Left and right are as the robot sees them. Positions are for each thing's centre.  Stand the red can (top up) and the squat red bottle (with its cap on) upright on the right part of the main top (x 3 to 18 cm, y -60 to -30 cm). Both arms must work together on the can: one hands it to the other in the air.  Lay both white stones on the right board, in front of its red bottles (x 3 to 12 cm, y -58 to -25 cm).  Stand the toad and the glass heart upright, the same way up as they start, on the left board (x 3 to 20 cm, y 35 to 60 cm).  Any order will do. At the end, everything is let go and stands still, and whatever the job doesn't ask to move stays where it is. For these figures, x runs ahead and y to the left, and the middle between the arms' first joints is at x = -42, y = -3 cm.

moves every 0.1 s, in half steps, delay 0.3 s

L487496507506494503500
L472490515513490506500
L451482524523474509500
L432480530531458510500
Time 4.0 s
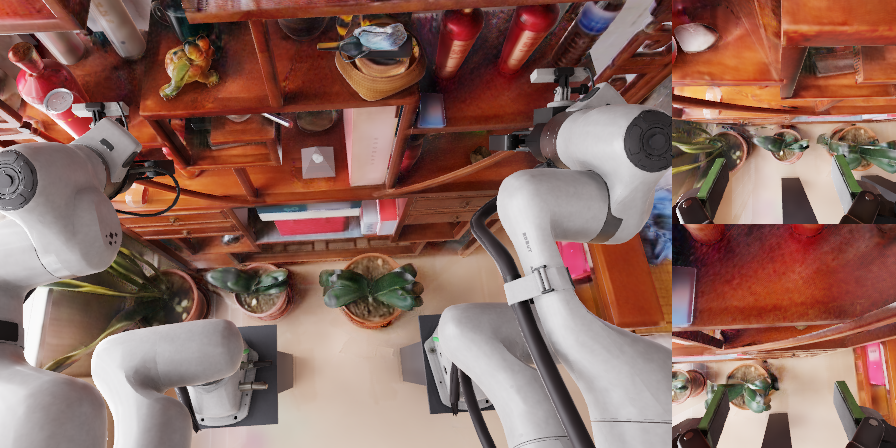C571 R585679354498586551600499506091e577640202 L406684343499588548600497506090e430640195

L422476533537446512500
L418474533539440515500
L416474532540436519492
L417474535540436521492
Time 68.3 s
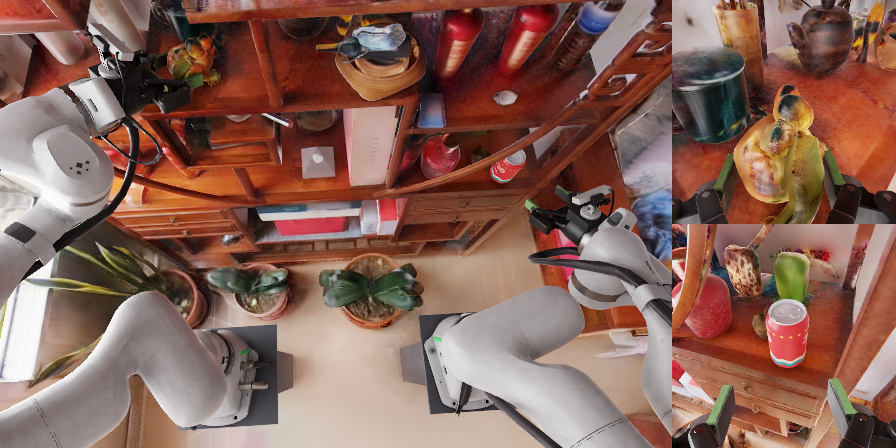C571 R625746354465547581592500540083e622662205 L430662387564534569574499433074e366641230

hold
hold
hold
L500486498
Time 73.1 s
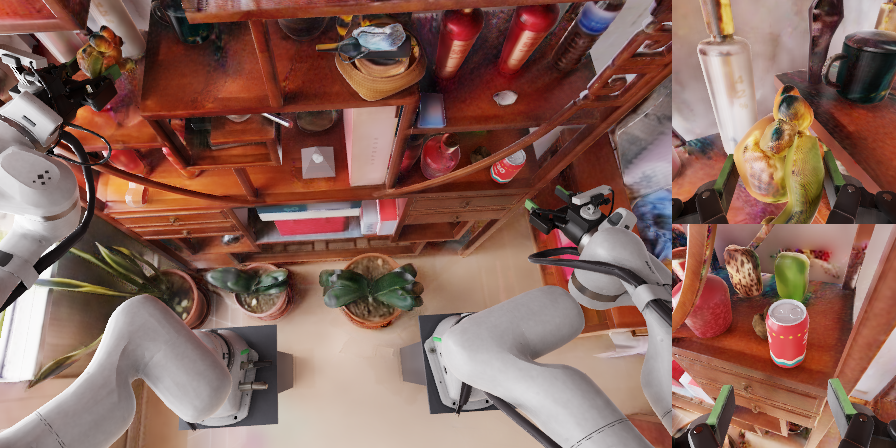C571 R625746354465547581592500540083e622662205 L384666392531528591595497469074e368643224

L509582545497498508490
L505554541499500508490
L499536530501500506490
L490524521503500506490
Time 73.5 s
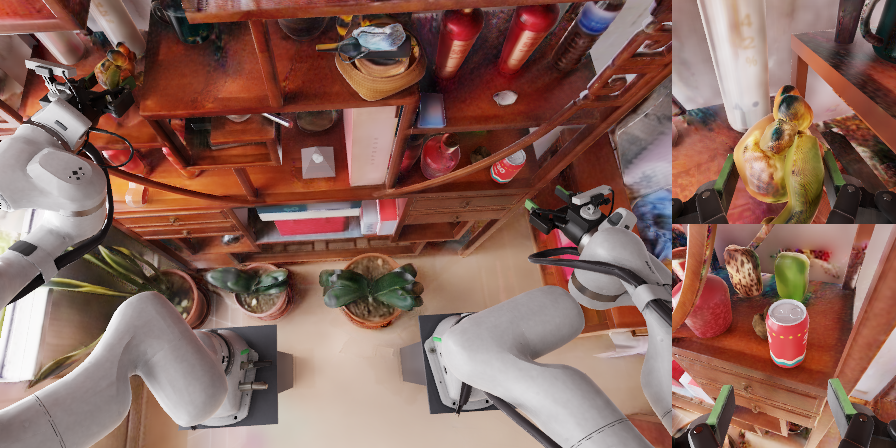C571 R625746354465547581592500540083e622662205 L385684398525534591597497474074e365641233

L486512515503500506490
L487506511503500506490
L487506509
L489506509
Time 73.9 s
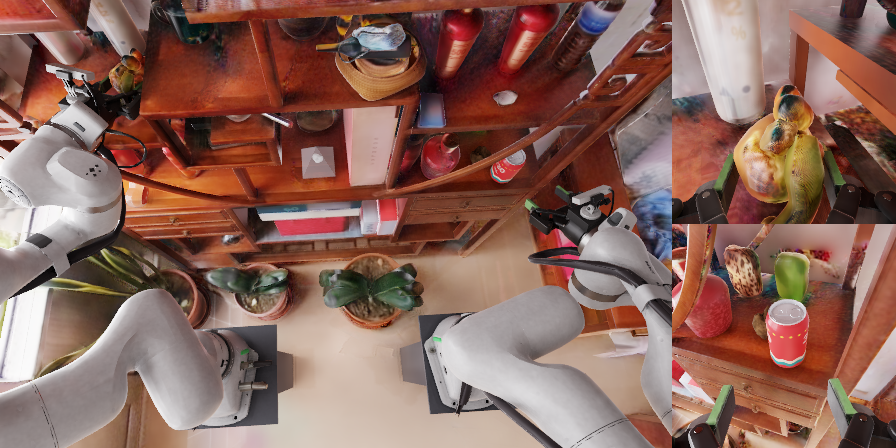C571 R625746354465547581592500540083e622662205 L386688400525535590597497474074e362643238

L489506509
L489506509
L491506509502500504516
L493506507500500502516
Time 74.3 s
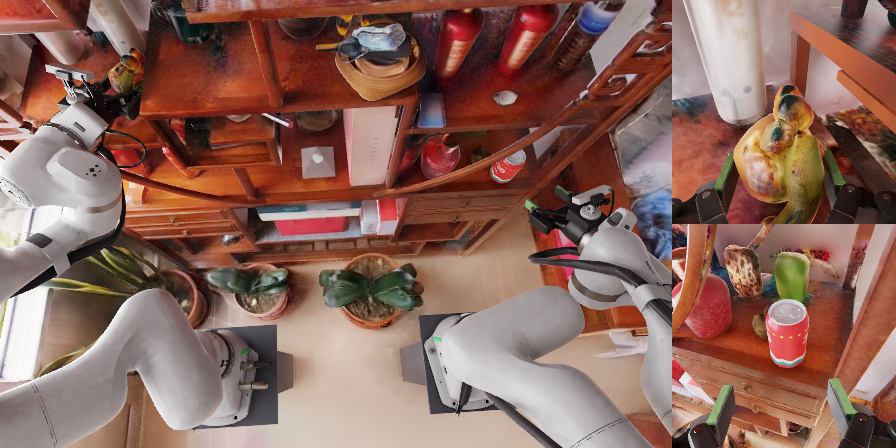C571 R625746354465547581592500540083e622662205 L386689400525534591597498474074e361643239

L496506504500500502516
L500504500500500502510
L504502498
L504502498
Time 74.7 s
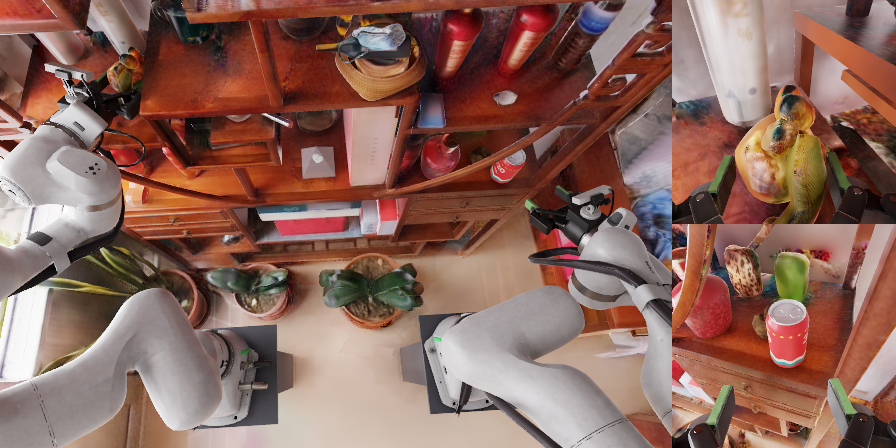C571 R625746354465547581592500540083e622662205 L384689401524534591597500475089e361644240

L504502496
L504502496
L502502496
L502502496
L502502496
L502502496
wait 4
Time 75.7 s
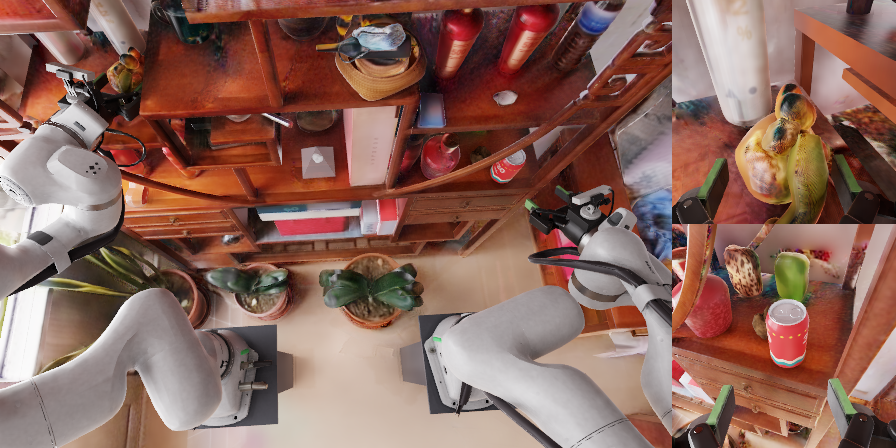C571 R625746354465547581592500540083e622662205 L385689401524534591597500474090e361644240

hold
L499496478
L497492457
L484492428
L475492404500502498500
L492484376498500496500
L512470358496496496500
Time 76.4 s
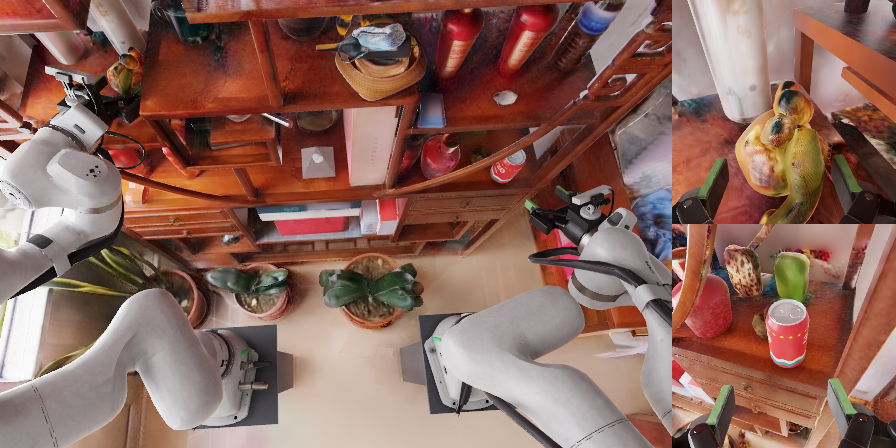C571 R625746354465547581592500540083e622662205 L383689398522534591597502476090e363644234

L522464349495494495500
L522466349492494497500
L493478356493498495500
L468482363493500495500
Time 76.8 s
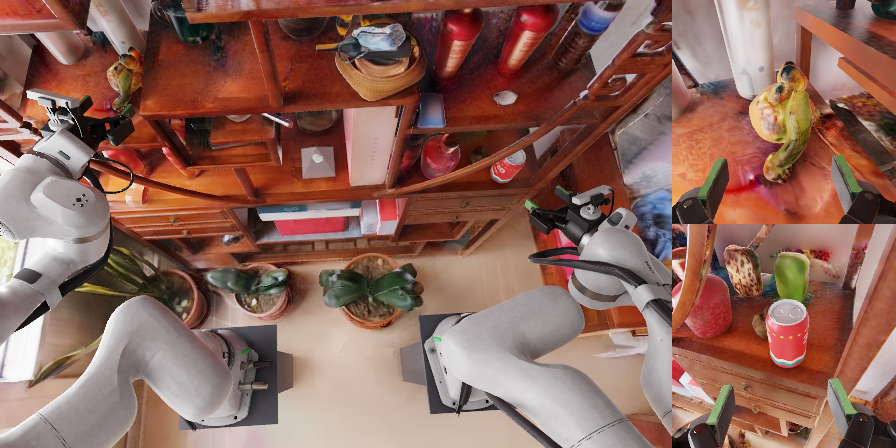C571 R625746354465547581592500540083e622662205 L381684380520535592598502478090e375644215

L445486381499498494500
L436488396505496495500
L424498423509492495500
L414510444511490495500
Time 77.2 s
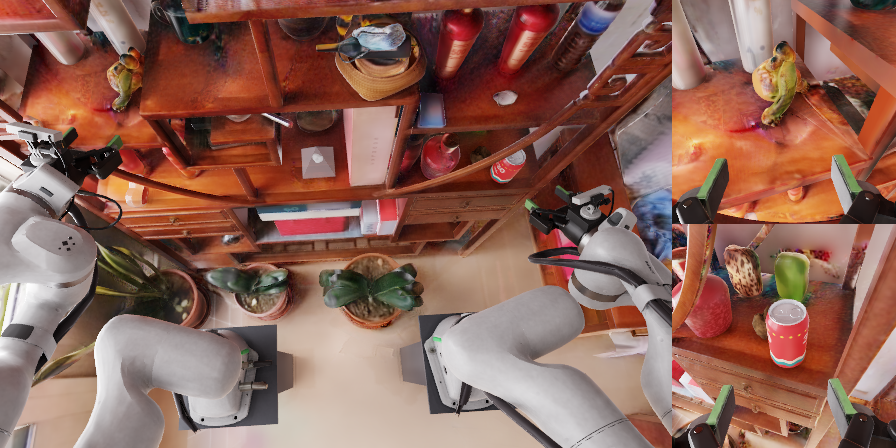C571 R625746354465547581592500540083e622662205 L375683360516540590598502482090e396647195

L389524467515484496500
L367532485517480496500
L348532511519474496500
L341532532518472498500
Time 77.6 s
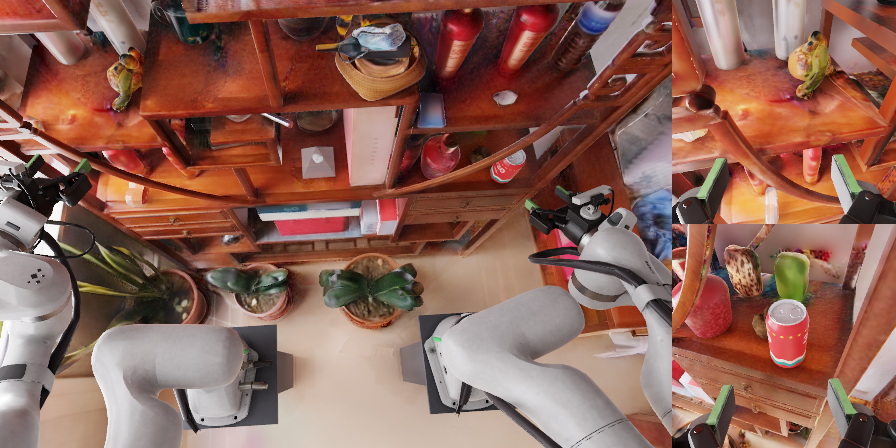C571 R625746354465547581592500540083e622662205 L361684349508535593600501491090e404654187

L358528560516476500500
L376526578512482499500
L402518577510486499500
L418514567508490501500
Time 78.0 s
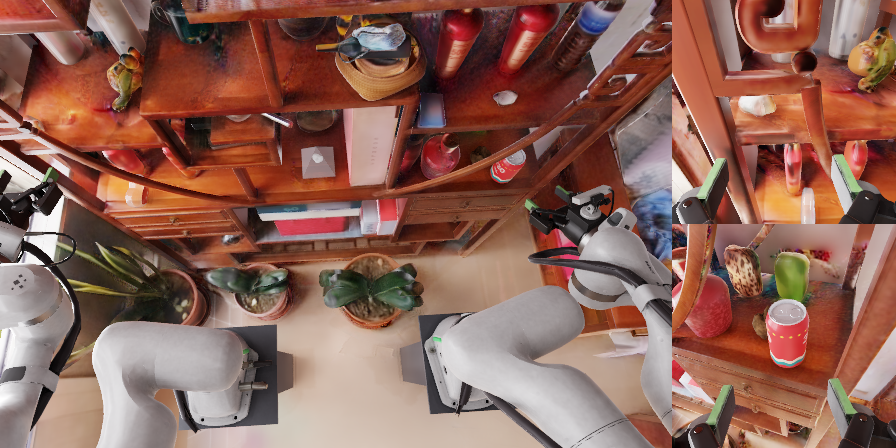C571 R625746354465547581592500540083e622662205 L339689349493527596600501507090e393658190

L443506542506494501500
L463502522
L477500507
L486500502
